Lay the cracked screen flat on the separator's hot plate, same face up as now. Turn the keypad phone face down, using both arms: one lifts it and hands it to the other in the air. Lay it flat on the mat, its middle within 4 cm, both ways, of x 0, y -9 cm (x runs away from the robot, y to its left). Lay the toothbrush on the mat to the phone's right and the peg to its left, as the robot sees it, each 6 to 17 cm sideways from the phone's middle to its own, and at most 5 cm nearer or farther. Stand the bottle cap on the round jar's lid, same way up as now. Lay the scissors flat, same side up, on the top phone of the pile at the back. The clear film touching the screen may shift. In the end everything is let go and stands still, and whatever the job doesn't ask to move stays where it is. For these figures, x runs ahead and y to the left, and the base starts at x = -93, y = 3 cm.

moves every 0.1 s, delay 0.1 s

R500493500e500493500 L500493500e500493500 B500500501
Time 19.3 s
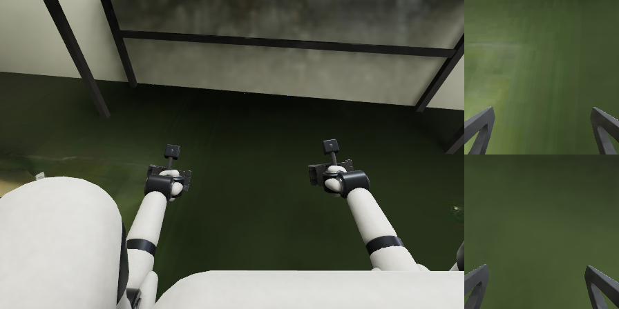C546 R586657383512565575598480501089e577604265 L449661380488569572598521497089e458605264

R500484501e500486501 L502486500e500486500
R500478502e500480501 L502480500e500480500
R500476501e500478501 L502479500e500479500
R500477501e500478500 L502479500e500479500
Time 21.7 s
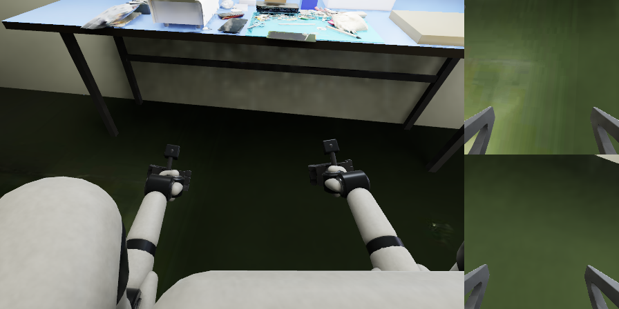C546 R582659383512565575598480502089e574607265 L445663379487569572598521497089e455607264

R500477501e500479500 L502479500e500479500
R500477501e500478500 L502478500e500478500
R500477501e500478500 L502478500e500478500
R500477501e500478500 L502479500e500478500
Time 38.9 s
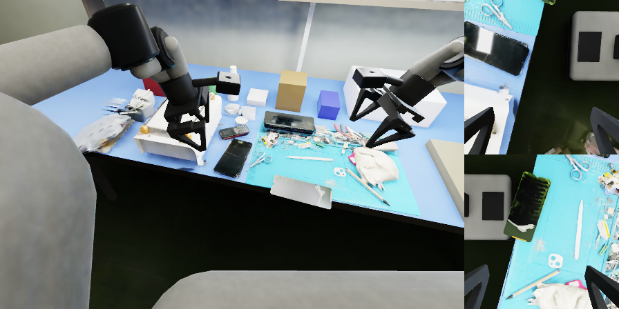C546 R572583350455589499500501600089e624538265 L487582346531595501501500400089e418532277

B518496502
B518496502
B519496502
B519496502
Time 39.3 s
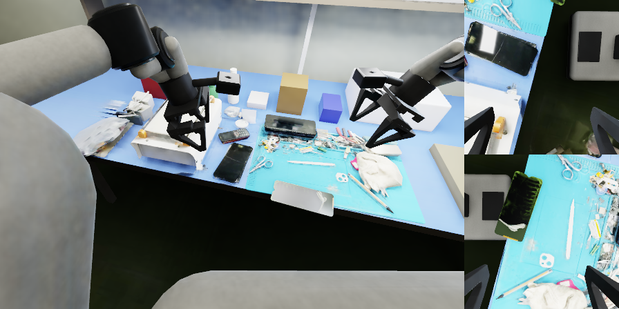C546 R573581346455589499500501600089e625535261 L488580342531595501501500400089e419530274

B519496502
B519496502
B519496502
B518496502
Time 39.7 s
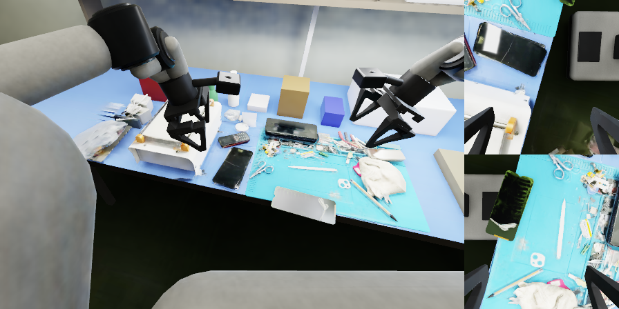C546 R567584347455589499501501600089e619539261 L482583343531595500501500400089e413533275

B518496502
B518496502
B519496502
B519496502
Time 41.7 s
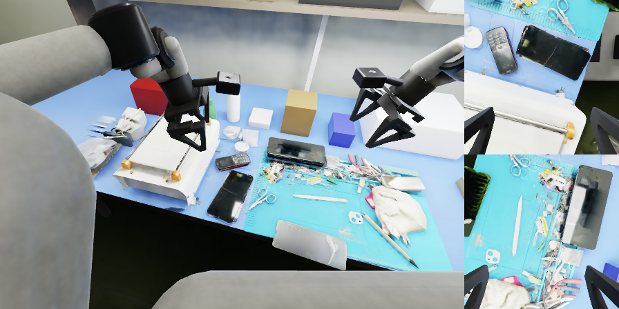C546 R570582349455589499501501600089e622537263 L485581345531595500501500400089e416532277

B519496502
B518496502
B518496502
B518496502
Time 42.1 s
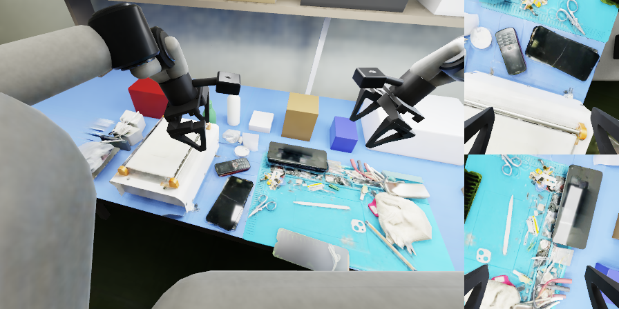C545 R570584354455589499500501600089e621538268 L484583350531595501501500400089e415533281

B514497502
B509498501
hold
hold
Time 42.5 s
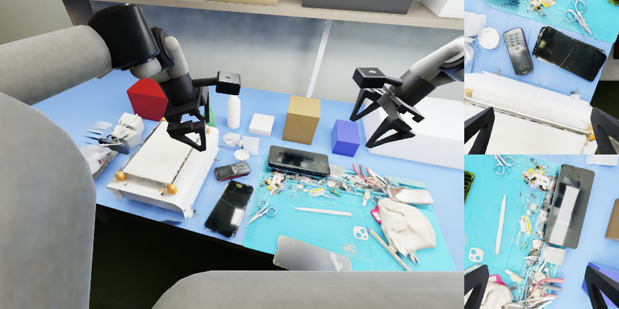C546 R570584346455589499501501600089e621538261 L484583343531595500500500400089e415533275

hold
hold
L507503493500502501500
L515506487501503503500
L528513476501505504500
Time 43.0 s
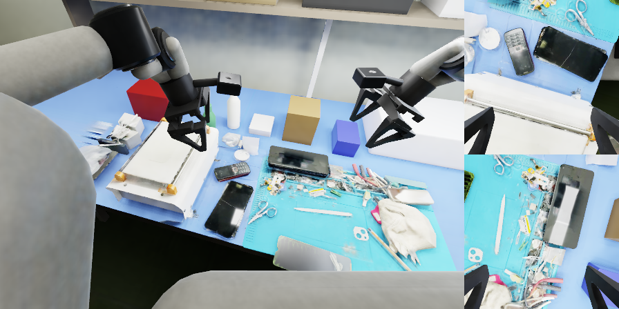C545 R570585343455589500502501600089e620540257 L486586338529596500498501400089e416535274

L537516470501506505500
L543518465501507506500e519498521
L547518463502508506500e525496526
L548515463503509507500
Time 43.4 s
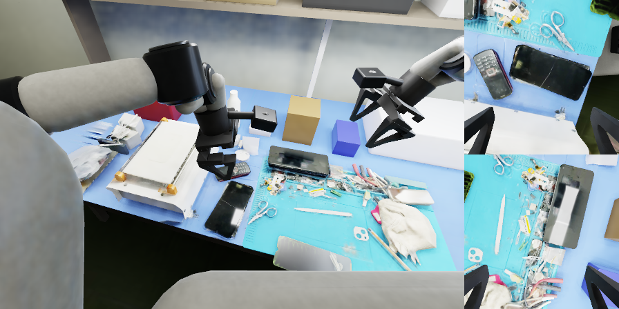C545 R570585343455589500502501600089e620540257 L502595325520598499490501400089e423537282

L549516463503509506500
L549517463502509506500
L548518462502509506500
L548520464503509507500
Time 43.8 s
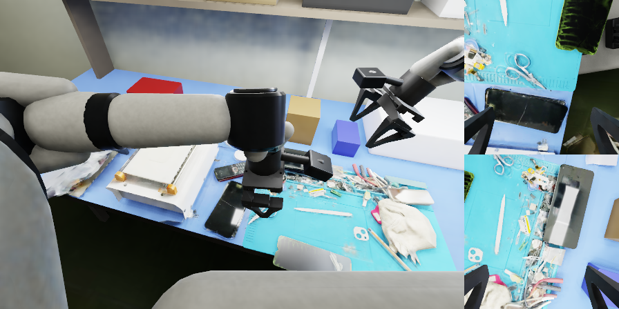C545 R570585343455589500502501600089e620540257 L521604309510599499479501402089e440541295

L548520463502509507500e569501529
L542518465501508506500
L537517471502507506500
L524519479501505504500
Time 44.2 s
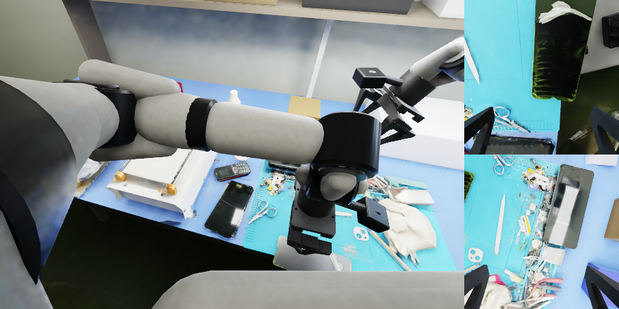C545 R570585343455589500502501600089e620540257 L538612295502600500469501405089e462544303

L513518489501503502500
L502517495e510499500
L499514496e506491500
L500505500
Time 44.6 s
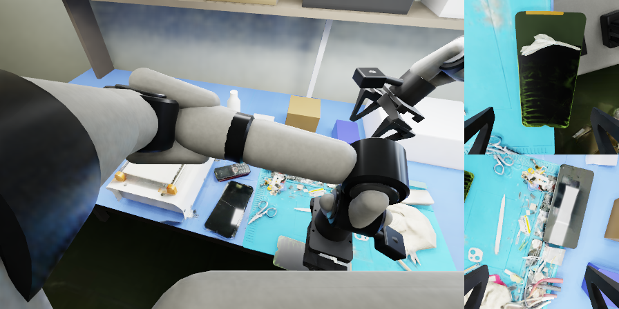C545 R570585343455589500502501600089e620540257 L541619292500600501466501406089e471545304

hold
L498501499
L498501498
L498501499
L498501499
L498501498
L498501498
L498501498
L498501499
L498501499
L498501498
L498501498
L498511495499501501500
L499521492499502501500
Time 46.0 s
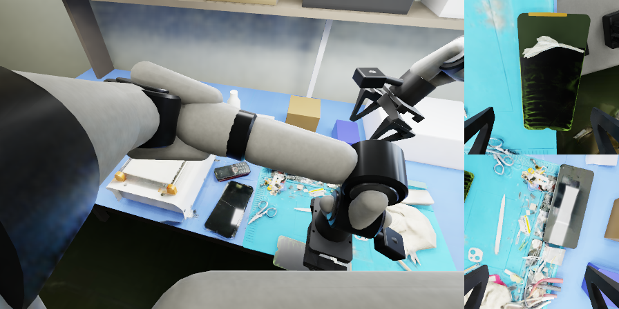C545 R570585343455589500502501600089e620540257 L541620292500600502466502406089e472544304

L500524494
L502521497e510493499
L501515499e510486500
L498509500
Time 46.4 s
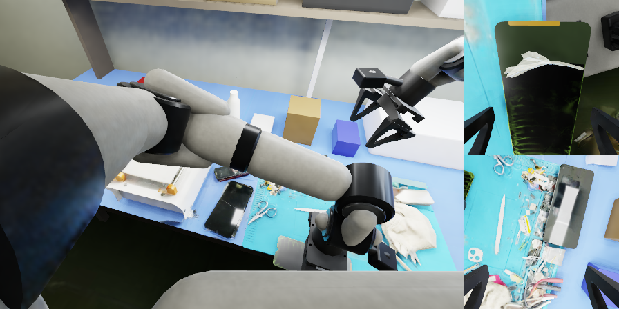C545 R570585343455589500502501600089e620540257 L541630290499600500465500406089e474545304

L500505501
L499505499
L498504499500501501495e504491500
L499502499500501500495e504491500
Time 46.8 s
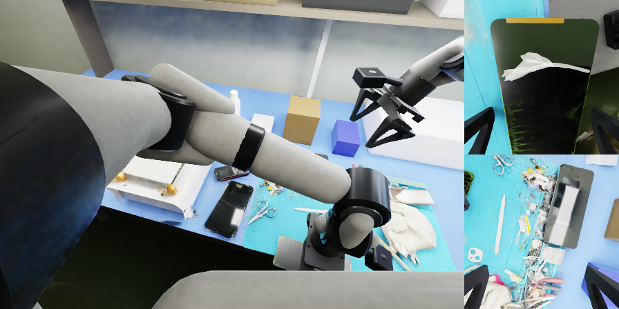C545 R570585343455589500502501600089e620540257 L542630291500600501465501406088e476543304

L499502498499500500491
L498501497499500501491
L498501498499500501491
L497501497499500501491
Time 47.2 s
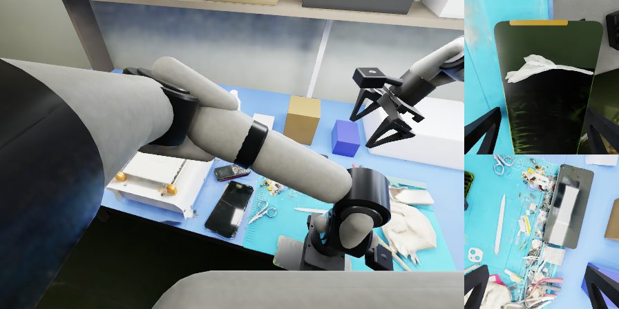C545 R570585343455589500502501600089e620540257 L542631291500600502464502407074e476542304

L497501497499500501491
L497501497499500501491
L497501497499500501495
L497501497499500501495
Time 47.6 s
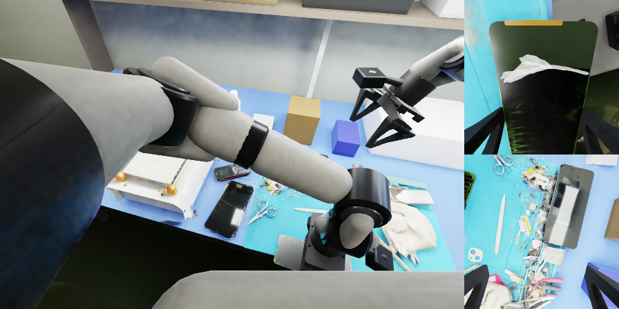C545 R570585343455589500502501600089e620540257 L542631291500600502464502407069e477542304

L497501497499500501495
L497501497499500501505
L497501498
L497501498
L497501499
L497501498
L498501498
L498501498
L497501499
L497501499
L497501498
L498501498
L497501498
L497490499
L497479499
L491460506500497500500
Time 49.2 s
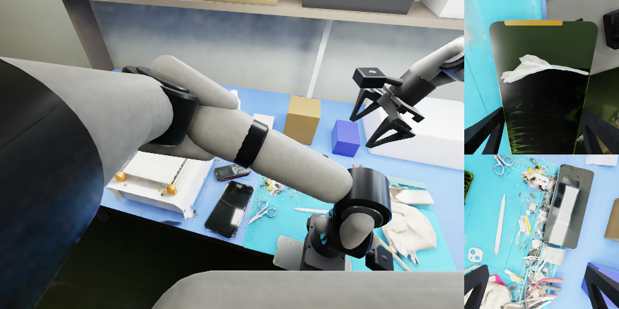C545 R570585343455589500502501600089e620540257 L541628290499600500464500407069e474537303

L484447515500494500500e478452495
L472443523501491501500e468441488
L468442528502489500500
L462448532502484499500
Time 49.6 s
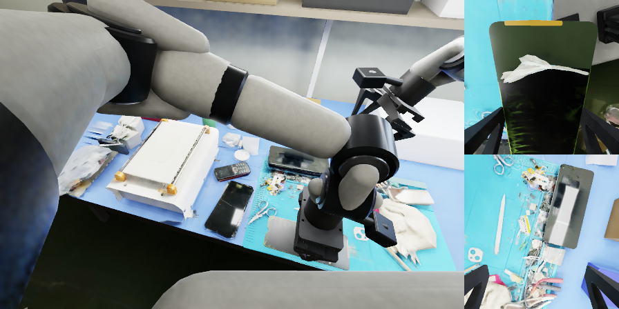C545 R570585343455589500502501600089e620540257 L533606297500600500474500403069e464522299

L454456535501480501500e457457470
L447470538501474501500e460465469
L447479542502471500500
L444490546502467500500
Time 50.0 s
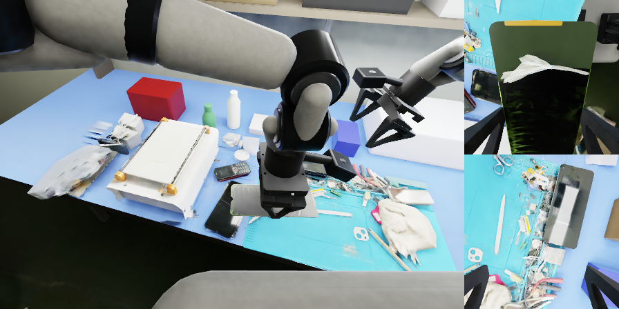C545 R570585343455589500502501600089e620540257 L513594310499600499508499400069e449509290

L443494546502466500500
L443496544502467500500
L443498542502467500500e487492485
L443497542502466500500e493493489
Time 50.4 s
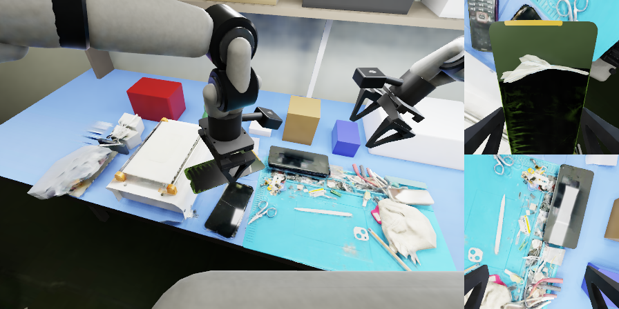C545 R570585343455589500502501600089e620540257 L490593327499600499554499416069e440508284

L443494544502467500500
L445494544502468500500
L445497541502468501500
L457505532501474501500e511502509
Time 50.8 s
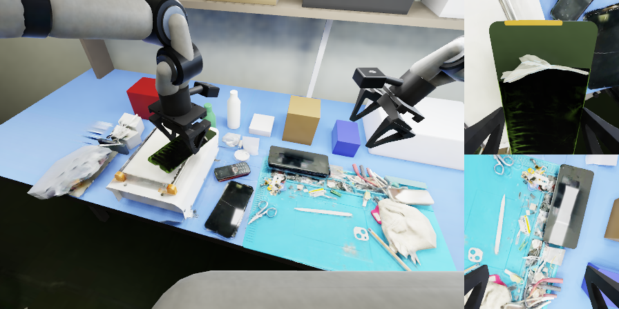C545 R570585343455589500502501600089e620540257 L466592345499600501587501451069e439508283

L469512524500481500500e514503511
L488516513500491499500
L499515508501497499500
L503513502
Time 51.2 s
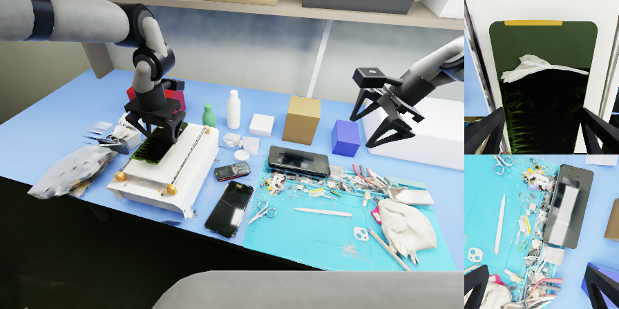C545 R570585343455589500502501600089e620540257 L458598351499600500594501467069e442510286

L500511501e507499503
L499506502e508495501
L502501503
L505496504502500499515
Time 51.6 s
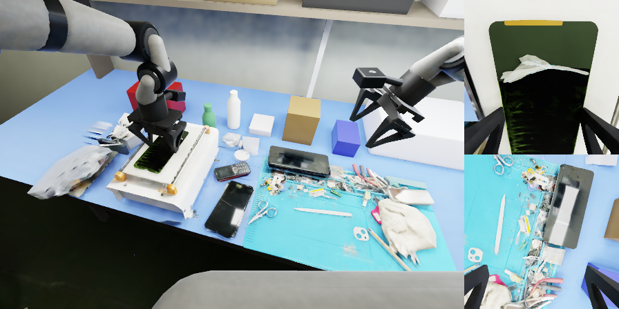C545 R570585343455589500502501600089e620540257 L457602350498600499594501467070e444511287

L502497503501500499515
L500497502501500500510
L499497502e504495499
L499497502
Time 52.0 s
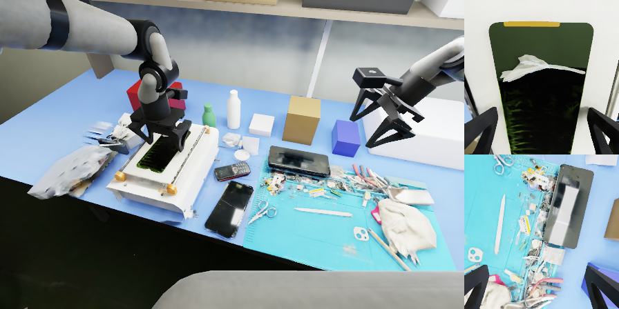C545 R570585343455589500502501600089e620540257 L457602350498600499594501467083e444511287

L502497503
L503497503
L502497503
L502497503
